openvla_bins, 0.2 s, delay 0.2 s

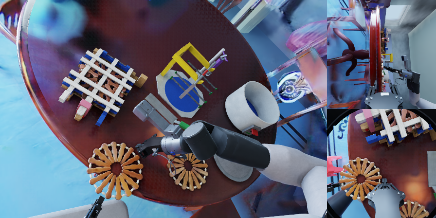R -80 125 754, -65 20 73, 56 -52 64, 0. L -183 263 643, 36 -70 61, 46 -44 -77, 45. Camera 697, 46 -44 -77

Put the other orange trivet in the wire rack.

129 129 129 128 128 128 0 128 128 128 128 128 128 166
